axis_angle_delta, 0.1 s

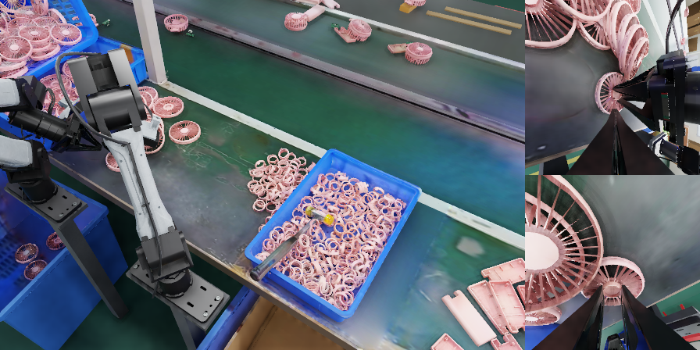R 201 152 24, -8 9 -99, -77 -64 0, 25. L 164 196 57, 52 -49 -70, 22 -72 66, 0. Camera -215 -559 775, 55 36 -75, 55 -84 0

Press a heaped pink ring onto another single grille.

right position: -0.5 -0.4 0.2; rotation: -0.67 0.65 0.36 0.1; gripper: 1.4
left position: -0.7 -0.2 0.6; rotation: -0.10 0.98 -0.16 2.3
